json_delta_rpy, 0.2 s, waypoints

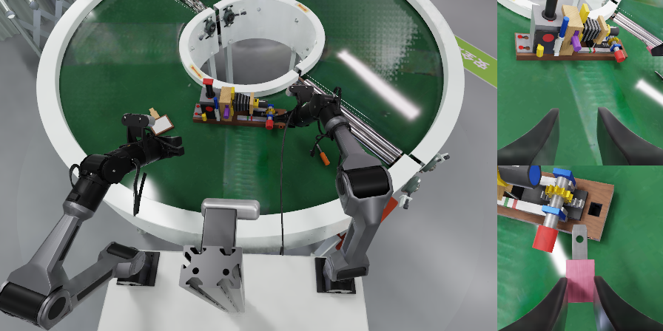R 452 -161 122, 40 27 -88, 25 -95 -18, 21. L 277 174 257, 70 -40 -58, -26 -91 31, 30. Camera -145 -39 921, 47 1 -88, 4 -100 1

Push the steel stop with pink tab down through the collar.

{"right": {"position": {"x": -16.9, "y": 23.8, "z": 10.4}, "rotation": {"roll": 5.4, "pitch": -0.5, "yaw": 5.0}, "grip": 0.00}, "left": {"position": {"x": 4.2, "y": -22.3, "z": -0.1}, "rotation": {"roll": -5.8, "pitch": 5.6, "yaw": -2.4}}}
